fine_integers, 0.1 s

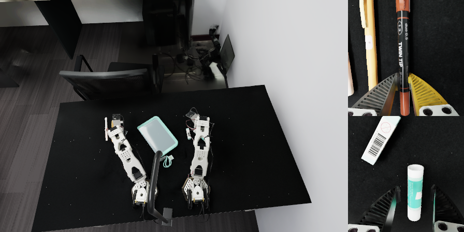R 249 -160 46, 2 0 -100, 67 -74 2, 32. L 266 254 12, 28 11 -95, 9 -99 -9, 9. Camera -181 -29 976, 50 0 -87, -3 -100 -2
24875,-16015,4579,29214,11232,335,3230,26569,25449,1185,-30036,-1125,-4354,896

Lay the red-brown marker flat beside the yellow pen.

24908,-16106,4074,29157,11209,488,3258,26468,25516,1112,-30029,-1140,-4348,2120
